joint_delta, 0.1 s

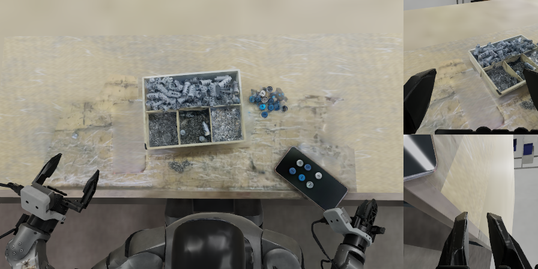R joints 73 -20 -42 -36 -18 -6 7, 81 -388 48, 76 -52 -38, 22 -34 91, 18. L joints 52 65 115 -22 -87 71 -48, 164 277 227, 88 -37 -29, -38 -93 3, 82. Camera 151 4 860, 13 3 -99, 1 -100 -3

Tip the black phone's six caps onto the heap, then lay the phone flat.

R528505513630425280398512
